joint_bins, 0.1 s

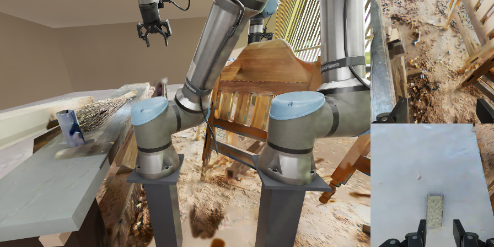R joints -81 -107 -75 -87 92 102, 629 -234 81, -1 2 -100, -100 5 1, 38. L joints -46 -53 -110 -84 73 41, 373 266 212, 49 2 -87, -1 -100 -3, 88. Camera -460 18 115, 93 16 -34, 14 -99 -7

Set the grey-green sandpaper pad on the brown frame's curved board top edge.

129 127 127 130 127 130 229 128 128 128 128 128 128 255
